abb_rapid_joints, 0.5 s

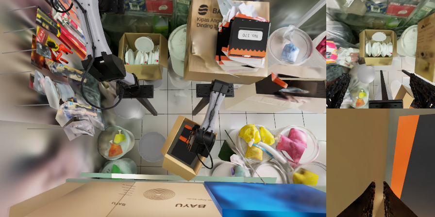R joints 161 184 85 -15 -5 -82, -200 -174 -369, 35 -20 -91, -81 42 -41, 16. L joints 11 77 99 -84 7 11, 277 268 310, 46 -3 -89, -3 -100 1, 94. Camera -259 4 850, 18 7 -98, 1 -100 -7
T_ROB_R: MoveAbsJ [161.3,184.1,85.4,-14.5,-5.0,-82.4], vmax, fine, tool0;
T_ROB_R: g_MoveTo 15.7;
T_ROB_L: MoveAbsJ [11.4,77.4,98.6,-84.2,7.0,11.0], vmax, fine, tool0;
T_ROB_L: g_MoveTo 94.0;

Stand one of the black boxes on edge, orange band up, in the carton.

T_ROB_R: MoveAbsJ [162.9,167.0,58.1,30.9,-0.1,-79.4], vmax, fine, tool0;
T_ROB_R: g_MoveTo 66.6;
